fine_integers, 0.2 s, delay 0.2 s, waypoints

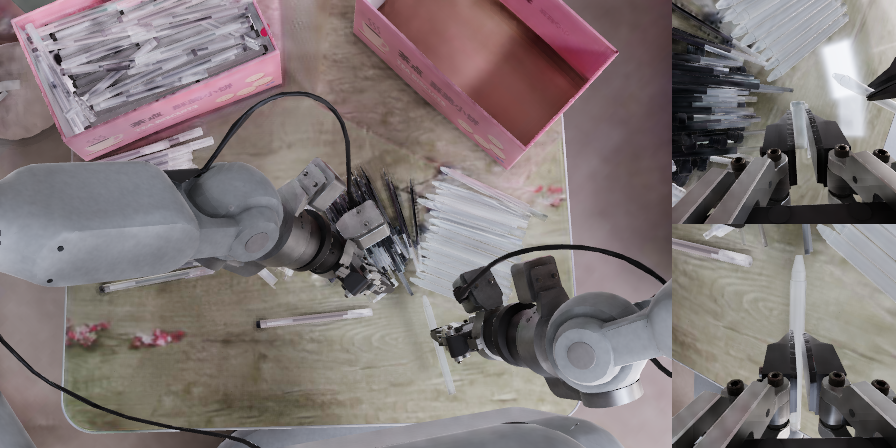R 163 -113 61, 10 37 -92, 17 -92 -35, 8. L 234 -59 68, -28 -50 -82, -80 -36 49, 9. Camera 139 20 1204, 16 -3 -99, -17 -99 0
16289,-11290,6139,-27533,-2142,-1858,842,23384,-5895,6833,21882,-12794,178,862

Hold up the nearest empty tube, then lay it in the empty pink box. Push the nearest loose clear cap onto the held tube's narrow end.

14220,-9315,6185,-25477,3780,-2416,0,23313,-8985,6800,22465,-8295,-334,0
